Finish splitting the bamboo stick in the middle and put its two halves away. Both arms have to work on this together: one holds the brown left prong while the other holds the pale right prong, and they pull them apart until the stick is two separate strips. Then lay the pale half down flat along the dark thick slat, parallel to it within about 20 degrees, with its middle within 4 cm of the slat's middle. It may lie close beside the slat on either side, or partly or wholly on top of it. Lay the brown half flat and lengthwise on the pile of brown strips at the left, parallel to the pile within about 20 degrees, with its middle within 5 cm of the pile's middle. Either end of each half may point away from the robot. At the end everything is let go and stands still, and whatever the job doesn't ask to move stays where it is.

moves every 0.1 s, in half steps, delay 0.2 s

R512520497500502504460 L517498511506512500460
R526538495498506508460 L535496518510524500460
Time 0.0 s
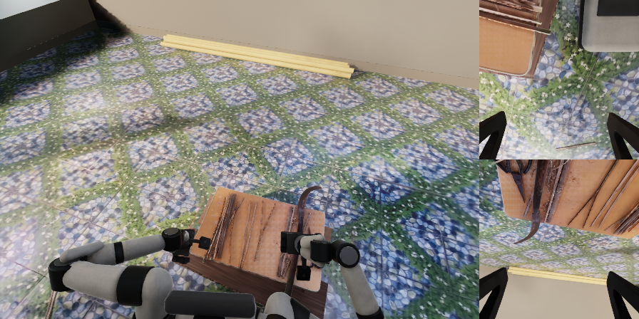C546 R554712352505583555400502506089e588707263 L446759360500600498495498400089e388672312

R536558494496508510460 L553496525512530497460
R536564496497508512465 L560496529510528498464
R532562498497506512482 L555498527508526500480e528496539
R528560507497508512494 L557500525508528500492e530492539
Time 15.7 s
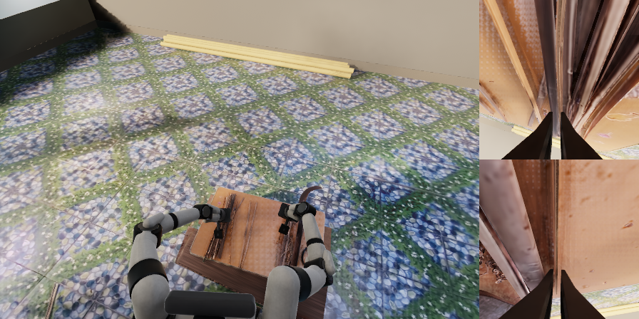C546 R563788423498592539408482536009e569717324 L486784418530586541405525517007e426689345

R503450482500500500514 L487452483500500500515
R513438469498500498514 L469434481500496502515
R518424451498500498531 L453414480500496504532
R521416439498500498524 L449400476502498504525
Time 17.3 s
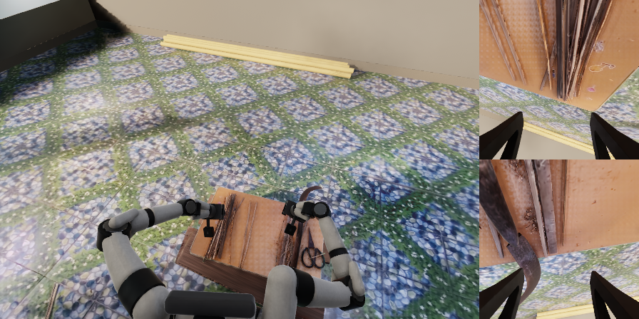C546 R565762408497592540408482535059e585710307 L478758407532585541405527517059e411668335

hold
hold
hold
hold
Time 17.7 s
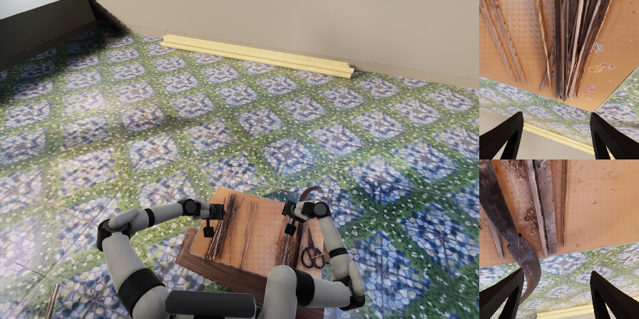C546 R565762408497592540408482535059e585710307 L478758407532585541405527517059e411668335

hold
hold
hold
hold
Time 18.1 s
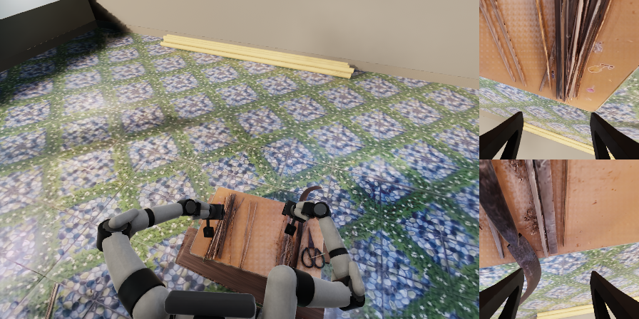C546 R565762408497592540408482536059e585710307 L478758407532585541405527517059e411668335

hold
hold
hold
hold
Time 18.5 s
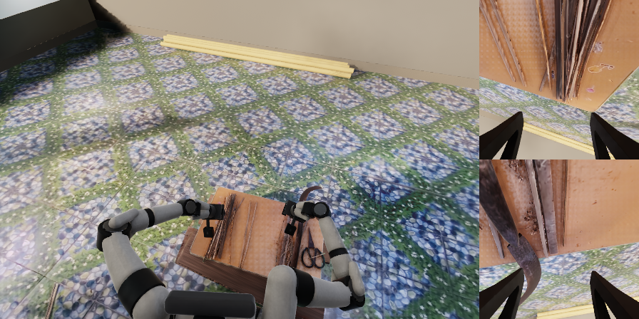C546 R565762408497592540408482536059e585710307 L478758407532585541405527517059e411668335

done
